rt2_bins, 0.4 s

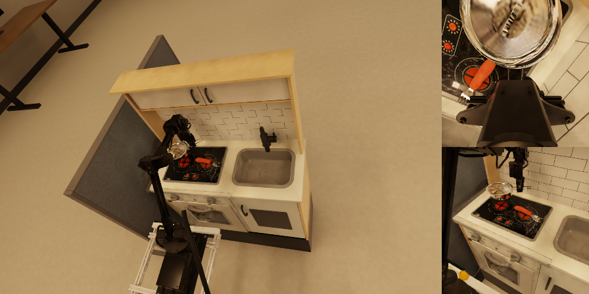R 422 67 137, -2 1 -100, 89 45 -1, 21. Camera -209 -495 980, 54 38 -75, 20 -93 -32

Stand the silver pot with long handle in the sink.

0 128 128 128 128 127 128 255
